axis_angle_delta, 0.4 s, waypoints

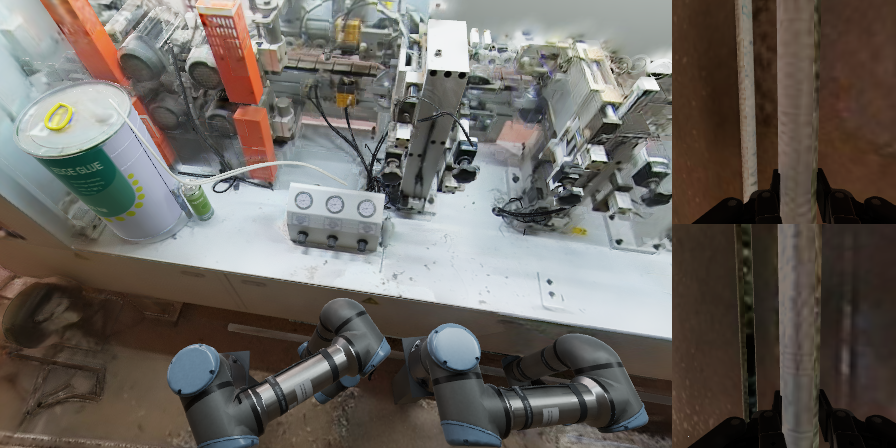R 11 -817 60, 50 -12 -86, -83 21 -51, 31. L 186 -110 59, 50 -12 -86, -83 21 -51, 30. Camera -181 -18 1687, 53 -3 -85, -8 -100 -1

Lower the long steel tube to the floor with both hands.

right position: 0.0 -0.1 -1.2; rotation: -0.86 -0.45 -0.24 0.1; gripper: 0.0
left position: -0.1 0.0 -1.3; rotation: 0.28 0.94 -0.17 0.1; gripper: 0.0
